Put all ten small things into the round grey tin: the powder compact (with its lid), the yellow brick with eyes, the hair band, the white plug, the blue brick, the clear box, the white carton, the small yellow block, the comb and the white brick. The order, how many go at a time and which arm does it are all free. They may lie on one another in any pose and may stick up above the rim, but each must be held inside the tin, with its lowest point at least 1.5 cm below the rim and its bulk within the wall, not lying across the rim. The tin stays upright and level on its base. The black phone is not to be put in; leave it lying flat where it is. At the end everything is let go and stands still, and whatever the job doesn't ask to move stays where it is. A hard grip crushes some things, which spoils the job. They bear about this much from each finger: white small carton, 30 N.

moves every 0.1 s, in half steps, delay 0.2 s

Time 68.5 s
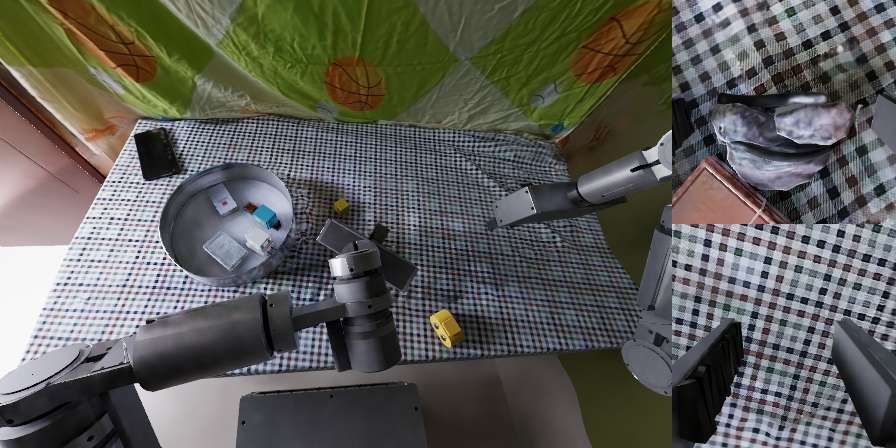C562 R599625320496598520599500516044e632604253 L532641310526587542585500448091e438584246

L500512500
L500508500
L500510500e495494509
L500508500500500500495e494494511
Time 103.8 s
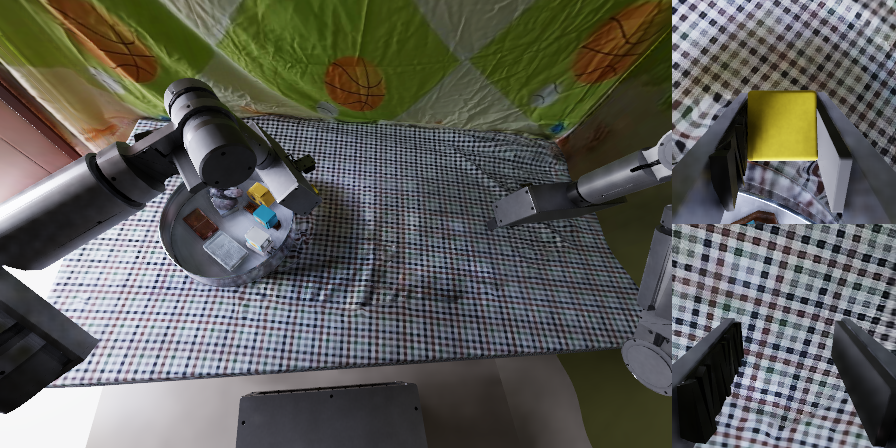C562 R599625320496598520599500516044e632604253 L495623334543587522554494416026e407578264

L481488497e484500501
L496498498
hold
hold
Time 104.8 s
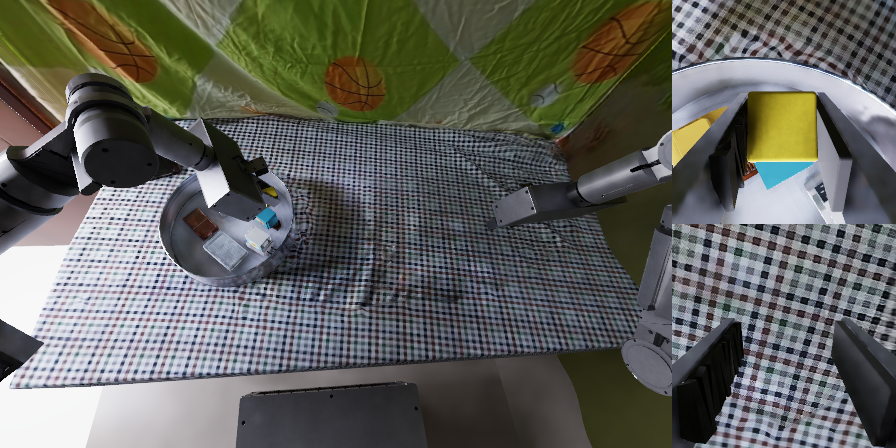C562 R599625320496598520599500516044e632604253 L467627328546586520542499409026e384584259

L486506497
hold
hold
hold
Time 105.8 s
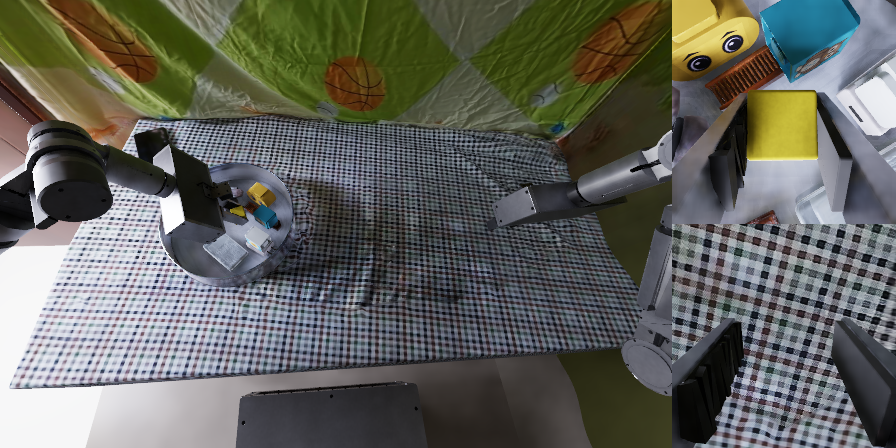C562 R599625320496598520599500516044e632604253 L459637326546587520540500408026e371588252

L501522498
L501518498
L500510500500500500514
L500502500500500500513
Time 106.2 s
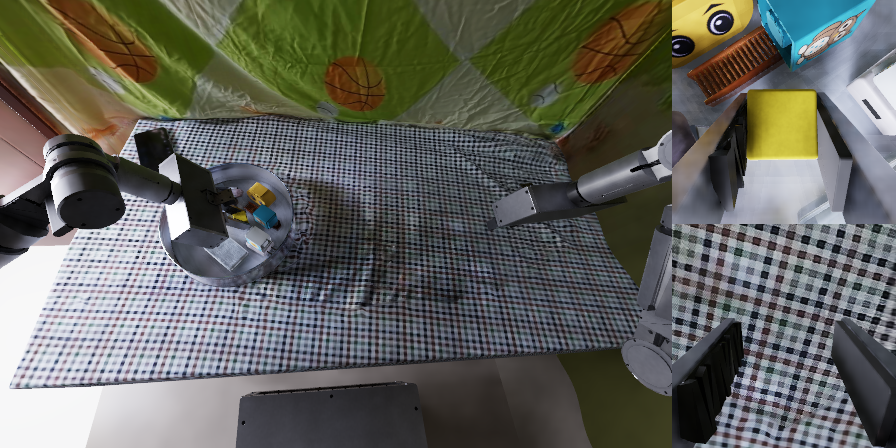C562 R599625320496598520599500516044e632604253 L459641325546587520540500408026e372590251

hold
hold
hold
hold
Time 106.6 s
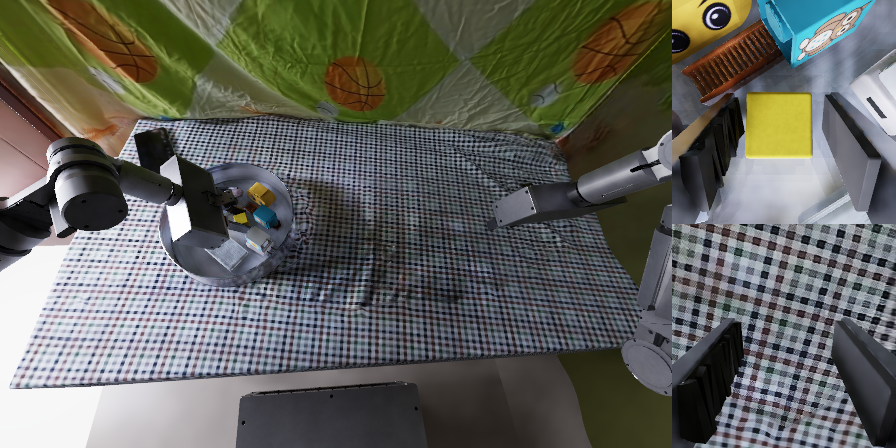C562 R599625320496598520599500516044e632604253 L459642325546587520540500408040e372590251

L500488500
L500476500
L500472500
L499472502
L499472502
L500472500
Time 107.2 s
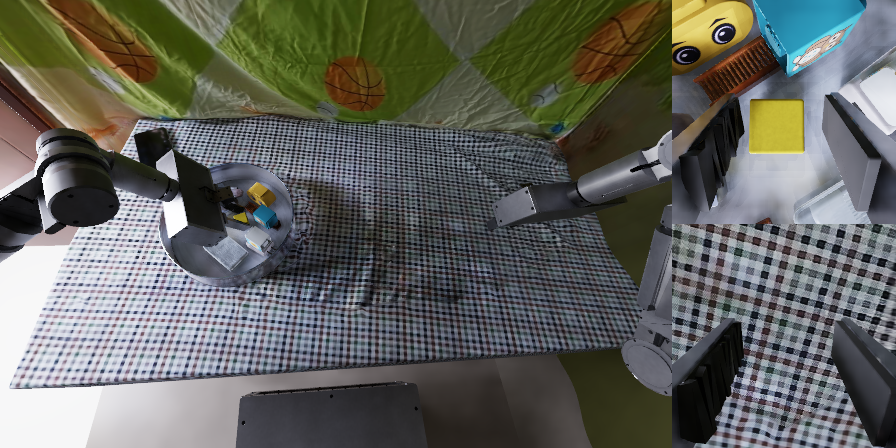C562 R599625320496598520599500516044e632604253 L459637325546587519540500408040e371589252

L500472500
L499472502
L501472503
L502476501500500500540
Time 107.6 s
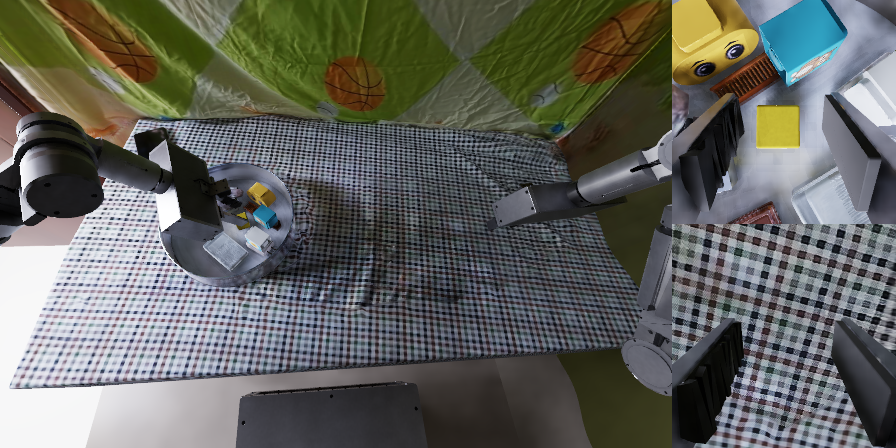C562 R599625320496598520599500516044e632604253 L459631325546587519540500408040e371587253

L500482500500500500540
L499492502500500500533
L499498502500500500516
L500500500500500500505
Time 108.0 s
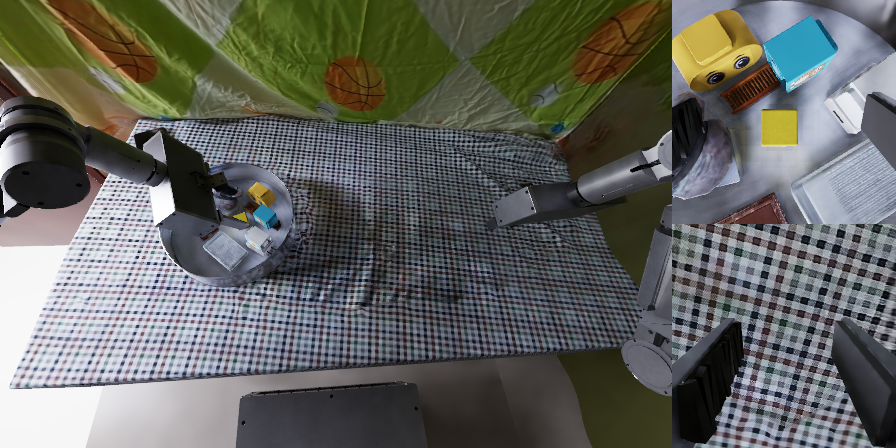C562 R599625320496598520599500516044e632604253 L459627325546587519539500408086e371586255

hold
hold
L489456499e488486510
L464362490499498497500e465448533
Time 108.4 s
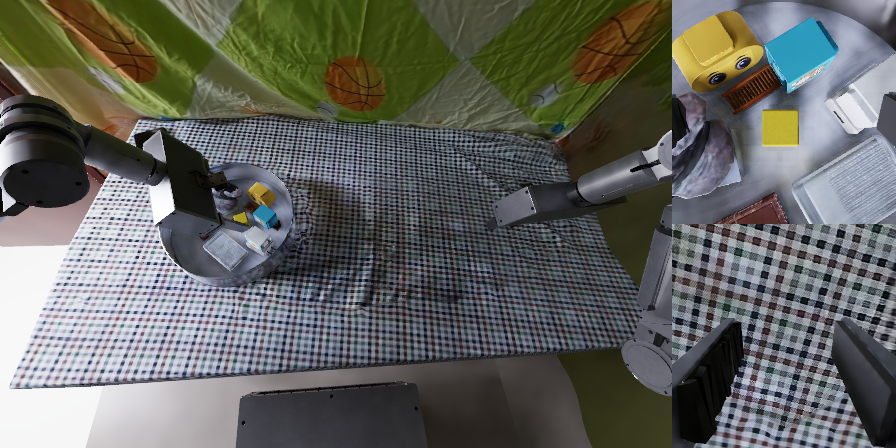C562 R599625320496598520599500516044e632604253 L459627325546587519539500408096e370583256

L441300478e446420546
L444340478504500502500e457432534
L472430492e481470515
L495486502
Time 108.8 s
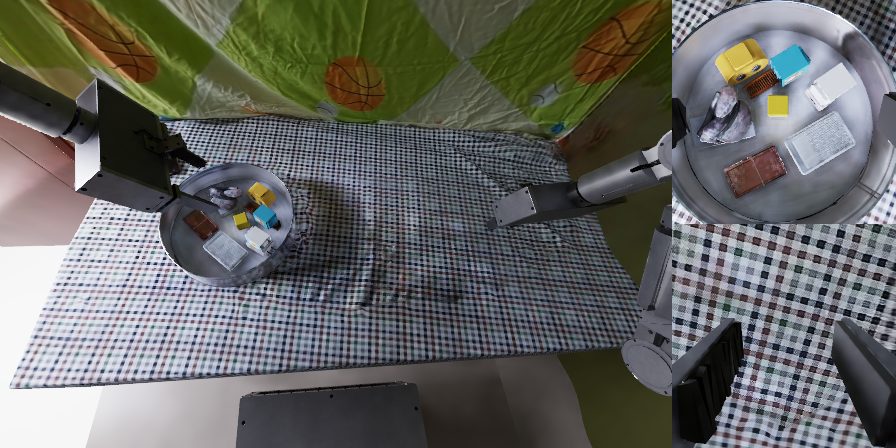C562 R599625320496598520599500516044e632604253 L449596321546587519540499408096e364575261

hold
hold
hold
hold
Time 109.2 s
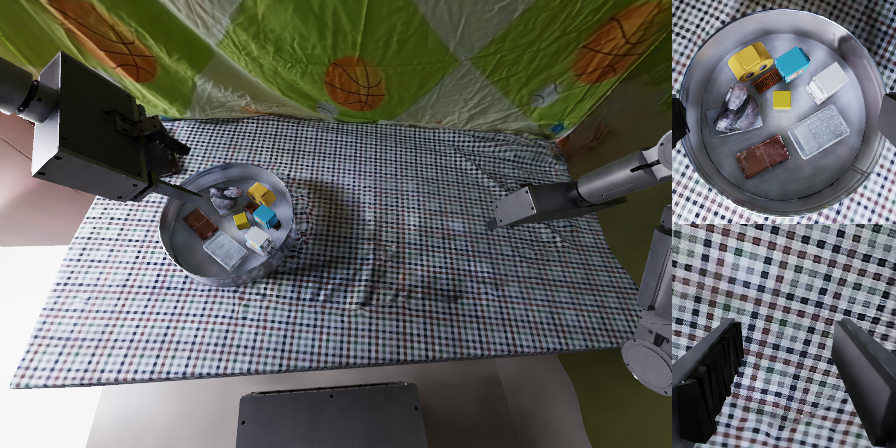C562 R599625320496598520599500516044e632604253 L448594321546587520540500408096e363572263

hold
hold
hold
hold
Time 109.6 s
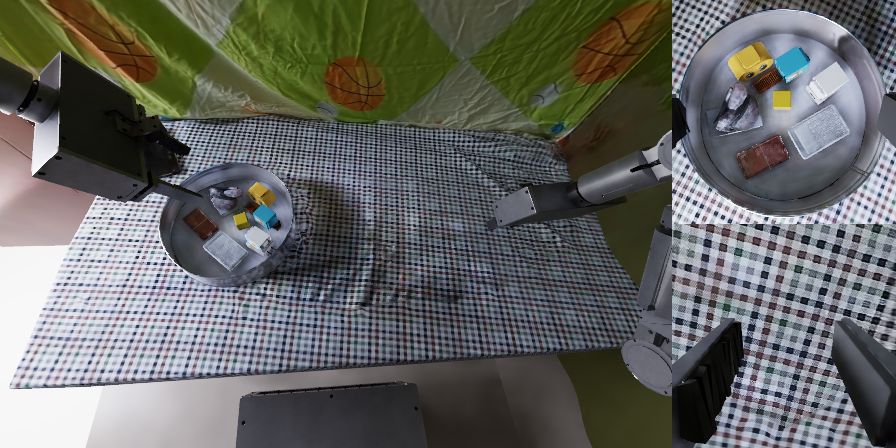C562 R599625320496598520599500516044e632604253 L448594321546587520540500408096e363572263

hold
hold
hold
hold
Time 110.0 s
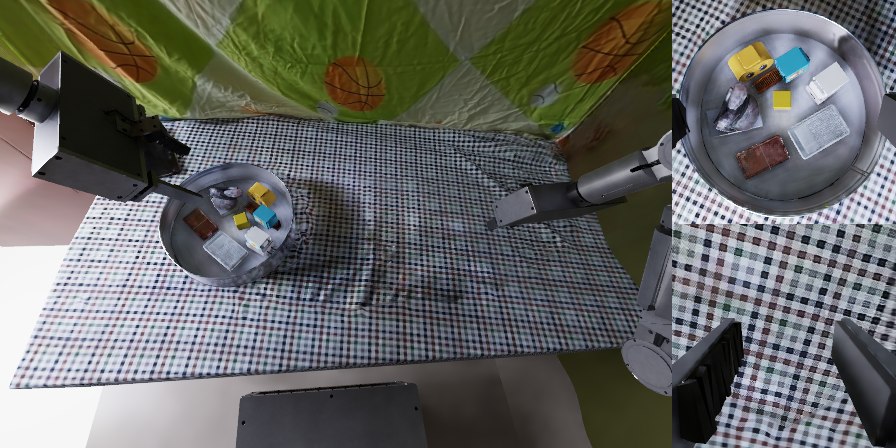C562 R599625320496598520599500516044e632604253 L448594321546587520540500408096e363572263

hold
hold
hold
hold
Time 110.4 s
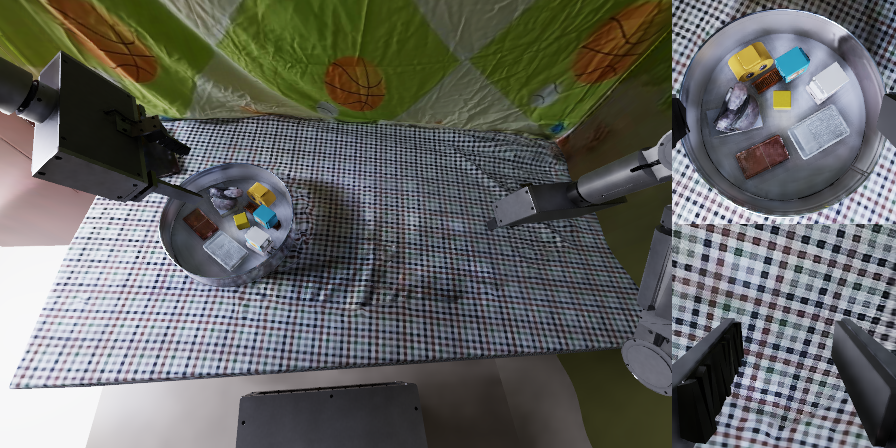C562 R599625320496598520599500516044e632604253 L448594321546587520540500408096e363572263

done
